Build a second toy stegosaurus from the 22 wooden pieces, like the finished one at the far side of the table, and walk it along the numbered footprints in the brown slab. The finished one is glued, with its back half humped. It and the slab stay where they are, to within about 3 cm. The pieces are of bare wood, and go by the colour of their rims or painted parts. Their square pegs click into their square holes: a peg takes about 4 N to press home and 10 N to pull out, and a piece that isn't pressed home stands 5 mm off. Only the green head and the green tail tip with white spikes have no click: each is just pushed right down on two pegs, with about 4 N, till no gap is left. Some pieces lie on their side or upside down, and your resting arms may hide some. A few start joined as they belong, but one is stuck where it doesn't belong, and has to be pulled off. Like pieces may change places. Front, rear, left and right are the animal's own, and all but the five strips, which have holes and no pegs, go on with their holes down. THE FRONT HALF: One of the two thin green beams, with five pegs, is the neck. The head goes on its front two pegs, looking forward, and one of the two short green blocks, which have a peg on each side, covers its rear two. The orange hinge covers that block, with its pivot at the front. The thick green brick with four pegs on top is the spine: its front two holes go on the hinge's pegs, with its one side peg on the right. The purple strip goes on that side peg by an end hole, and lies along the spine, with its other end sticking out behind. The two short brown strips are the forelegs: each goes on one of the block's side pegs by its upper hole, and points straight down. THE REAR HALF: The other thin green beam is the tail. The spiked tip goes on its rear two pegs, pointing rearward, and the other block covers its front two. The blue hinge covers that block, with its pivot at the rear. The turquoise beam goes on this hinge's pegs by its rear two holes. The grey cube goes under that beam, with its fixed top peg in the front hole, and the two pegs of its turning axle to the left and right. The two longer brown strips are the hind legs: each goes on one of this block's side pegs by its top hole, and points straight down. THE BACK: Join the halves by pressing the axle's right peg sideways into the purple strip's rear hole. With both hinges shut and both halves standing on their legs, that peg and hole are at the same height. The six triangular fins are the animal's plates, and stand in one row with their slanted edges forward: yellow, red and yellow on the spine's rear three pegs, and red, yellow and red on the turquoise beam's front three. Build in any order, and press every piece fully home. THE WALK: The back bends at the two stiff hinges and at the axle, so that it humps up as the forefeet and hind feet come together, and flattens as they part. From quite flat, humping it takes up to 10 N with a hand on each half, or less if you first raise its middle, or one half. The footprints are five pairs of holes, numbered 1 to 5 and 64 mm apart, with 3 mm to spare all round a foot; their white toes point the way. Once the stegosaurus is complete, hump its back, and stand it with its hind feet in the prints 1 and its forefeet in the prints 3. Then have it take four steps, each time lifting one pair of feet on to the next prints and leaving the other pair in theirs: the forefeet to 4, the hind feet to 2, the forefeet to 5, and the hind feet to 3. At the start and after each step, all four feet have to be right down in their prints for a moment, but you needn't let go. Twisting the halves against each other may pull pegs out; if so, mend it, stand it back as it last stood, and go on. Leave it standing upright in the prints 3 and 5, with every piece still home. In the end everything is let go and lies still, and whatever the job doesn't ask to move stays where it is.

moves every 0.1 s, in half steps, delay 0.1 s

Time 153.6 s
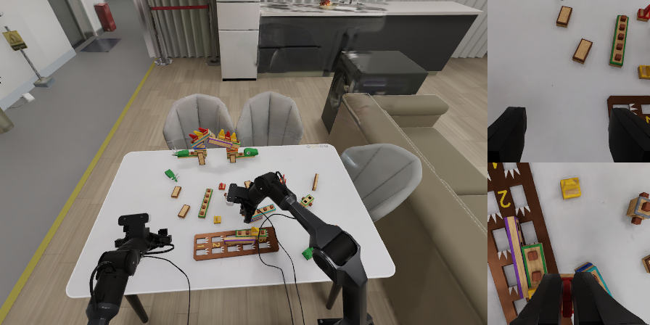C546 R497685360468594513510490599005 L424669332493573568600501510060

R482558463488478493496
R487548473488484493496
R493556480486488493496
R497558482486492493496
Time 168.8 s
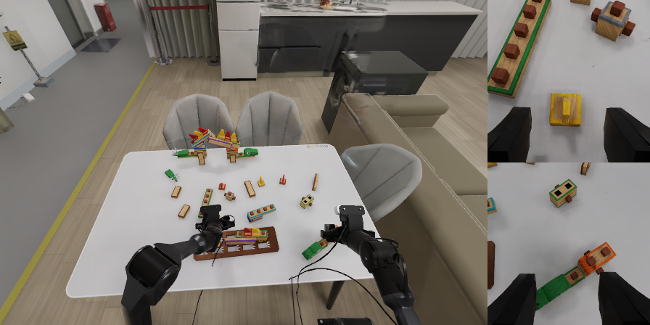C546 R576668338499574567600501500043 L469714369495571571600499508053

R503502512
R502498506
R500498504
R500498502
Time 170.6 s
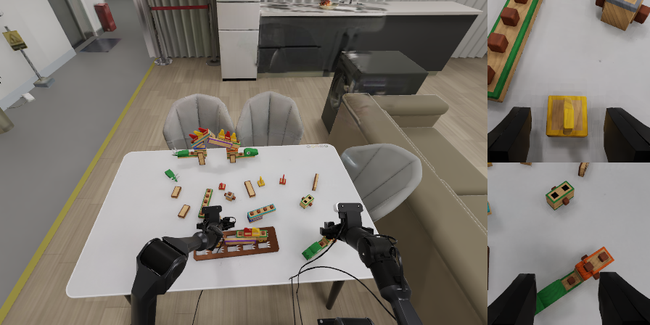C546 R576669339500574567600499501043 L469722373496572569600500506053

L497498518
L497494514
L497490514
L497490512
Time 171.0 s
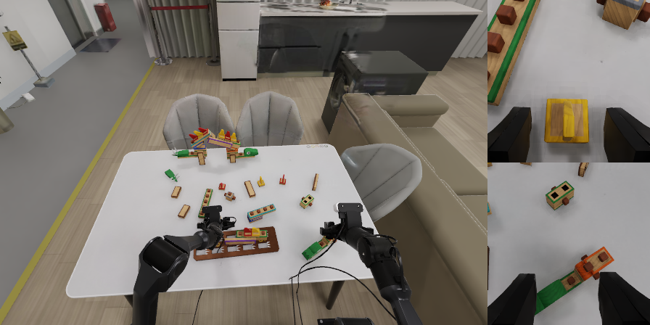C546 R576669339500574567600499500043 L469723374496572569600500506053

L497490512
L497490512
L496490510
L496494506
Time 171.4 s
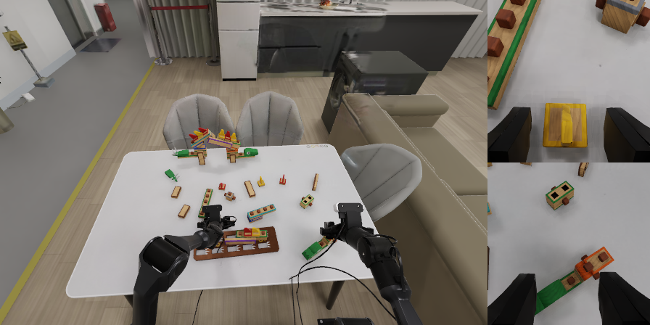C546 R576669339500574567600499500043 L469723375496571570600499506053

L496496504
L496496502
L498496502
hold
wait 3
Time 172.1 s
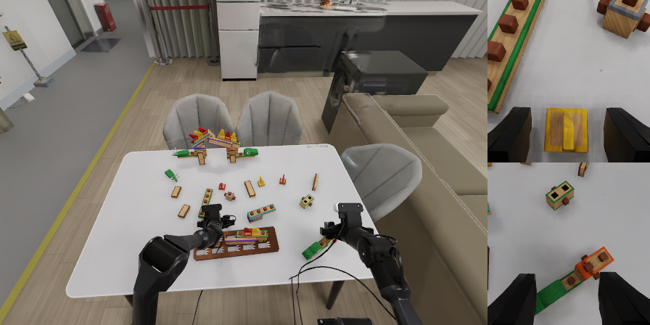C546 R576669339500574567600499500043 L468722375496571570600499507053

hold
hold
L500500500500500502460
L502500500500500500460
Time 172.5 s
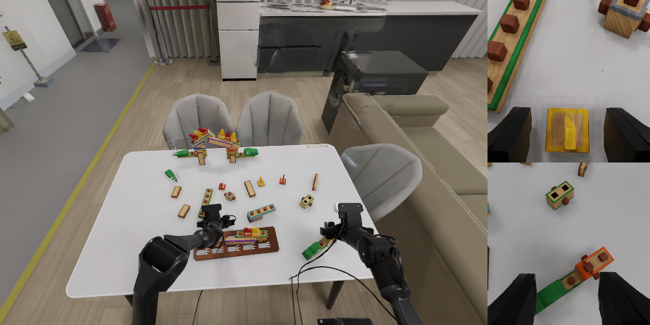C546 R576669339500574567600499500043 L468722375495571570600499508038

L502490500500502500463
L502482498500500498471
L508450500502506498471
L514420503504510496471
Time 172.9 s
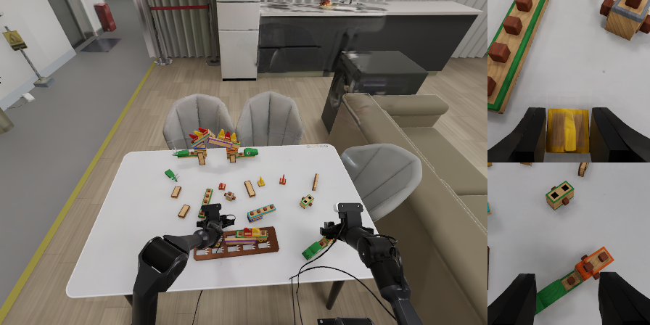C546 R576669339500574567600499500043 L468720375495571570600499508031

L536396508510524493490
L554386509513536487490
L568394509515546485490
L576402510517550487490
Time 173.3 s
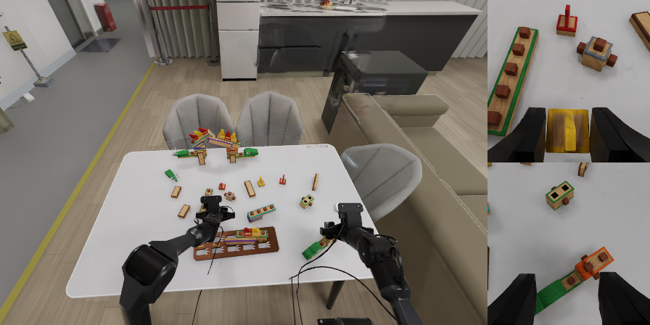C546 R576669339500574567600499500043 L472702378507566575600496495031

L580412506517552489490
L582416504517554489490
L584422498517558489490
L583424492514558491490
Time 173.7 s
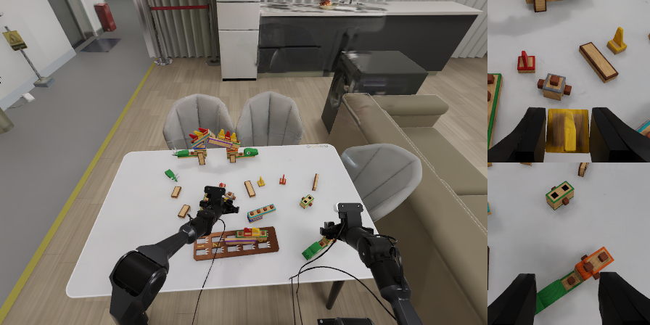C546 R576669339500574567600499500043 L482690380527558577596495471031

L581430482512558491490
L577436476508558492490
L570446467504558494490
L562454461500556496490
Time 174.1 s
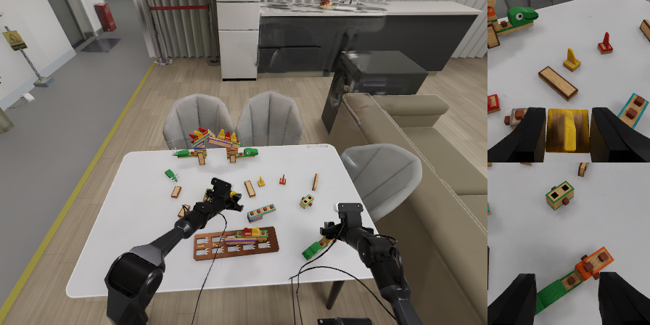C546 R576669339500574567600499500043 L491681380548552571583498444031

L552466455498556500490
L545474450494554502490
L531488445492552506490
L523500443488550509490
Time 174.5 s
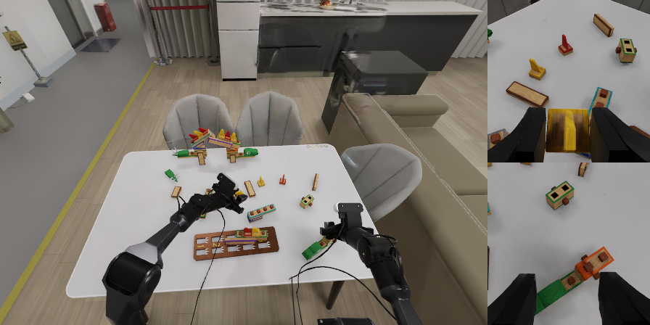C546 R576669339500574567600499500043 L497676375563554555564503423031

L511514440483548511490
L503522440483548513490
L495534438481546513490
L491540435481546513490
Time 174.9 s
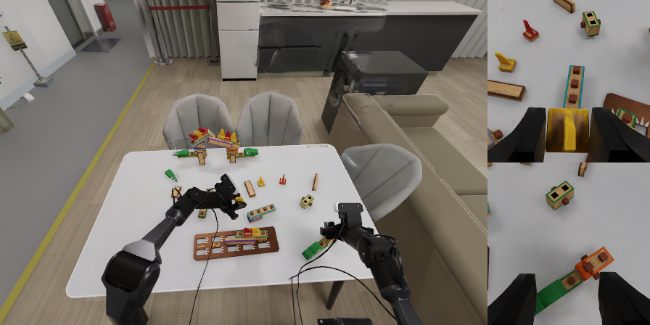C546 R576669339500574567600499500043 L495679368567564536543506410031

L491550433481546511490
L491556433482548507490
L499560438482544501490
L505564440484540495490
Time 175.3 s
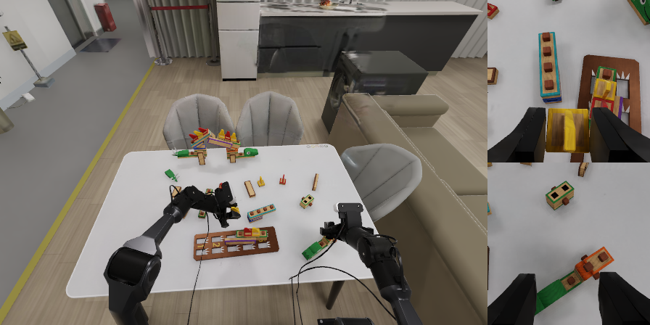C546 R576669339500574567600499500043 L491688361566573518519507402031

L517562445484532491490
L523558449483524487490
L526538457483514485490
L528528465483508485490
